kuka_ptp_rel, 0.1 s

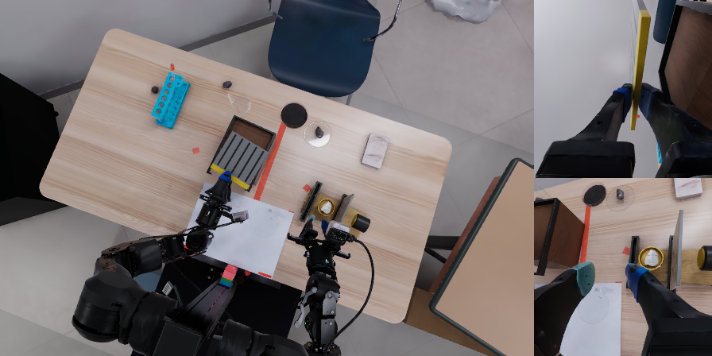R joints -20 36 0 123 48 -18 -41, 287 -175 207, 76 21 -62, 2 -96 -29, 30. L joints -8 -23 62 70 74 42 50, 328 86 168, 99 -8 13, 12 -6 -99, 5. Camera 216 -62 1137, 14 5 -99, 33 -94 0

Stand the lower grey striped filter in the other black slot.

R: PTP_REL {A1 2.89, A2 -0.21, A3 -0.21, A4 0.76, A5 2.91, A6 -1.23, A7 -3.60}
R: GRIP(30.0)
L: PTP_REL {A1 7.12, A2 4.47, A3 -15.71, A4 0.70, A5 -0.05, A6 0.03, A7 -18.34}
L: GRIP(0.0)
